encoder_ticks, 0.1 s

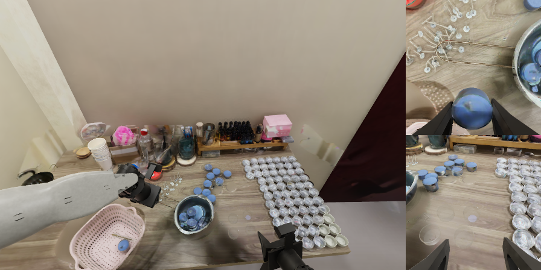R joints 25 -29 19 124 -21 -22 -16, 438 -134 104, 89 25 -38, 27 -96 1, 54. L joints 71 63 -96 -108 110 43 -36, 551 251 120, 30 -11 -95, -35 -94 -1, 38. Torso joints -310. Base. Camera 156 58 748, 76 1 -64, 0 -100 -2
2328,1723,2268,3455,1808,1803,1868,54,2851,2767,951,823,3298,2543,1633,38,-310,0,0,2048

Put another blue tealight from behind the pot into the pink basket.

2328,1723,2268,3455,1808,1803,1868,56,2814,2815,983,791,3250,2551,1668,35,-310,0,0,2048
